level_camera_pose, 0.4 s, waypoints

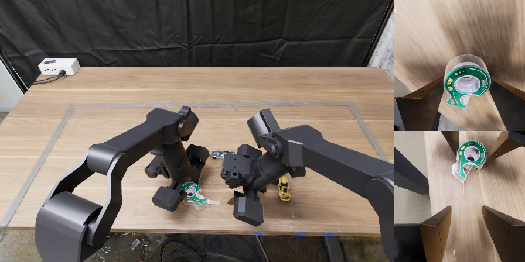R 80 558 324, -46 88 9, 16 -1 99, 41. L -26 600 354, 22 97 -10, 47 -2 88, 52. Camera 621, -1 72 70, 100 1 0
R520639331454588509516499599041 L494650339522597490547498588052

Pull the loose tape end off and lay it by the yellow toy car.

R516644332454588509517498599030 L493650339522597490547498588041
